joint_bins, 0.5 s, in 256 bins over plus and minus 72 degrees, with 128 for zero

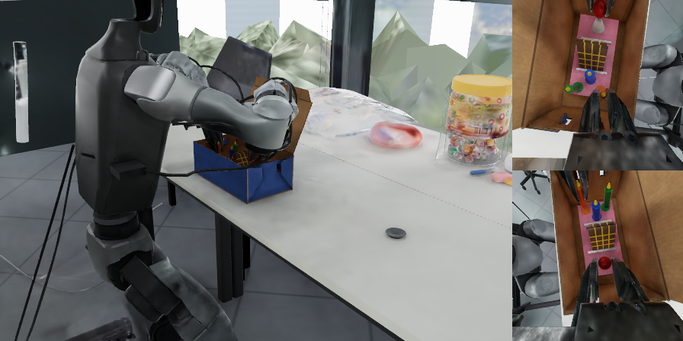R joints -61 -62 48 -22 44 50 45, 254 -56 75, 5 60 -80, 99 -12 -3, 19. L joints -58 66 -46 -33 -49 61 -35, 230 64 69, 7 -52 -85, -99 -16 2, 9. Camera -351 -951 479, 52 77 -37, 83 -56 -1

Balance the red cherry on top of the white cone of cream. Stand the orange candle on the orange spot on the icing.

128 128 128 128 128 128 128 19 128 128 128 128 128 128 128 0
